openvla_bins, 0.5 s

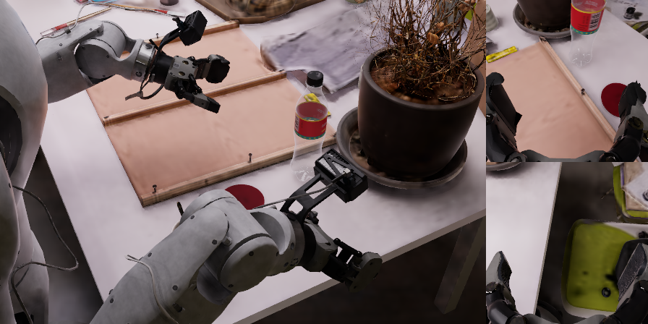R 147 118 843, 67 11 73, 58 54 -61, 120. L -36 -140 1150, 95 30 12, -11 65 -75, 111. Camera 842, 0 -74 -67

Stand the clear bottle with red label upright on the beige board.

128 128 128 128 128 128 255 164 144 122 129 150 127 234
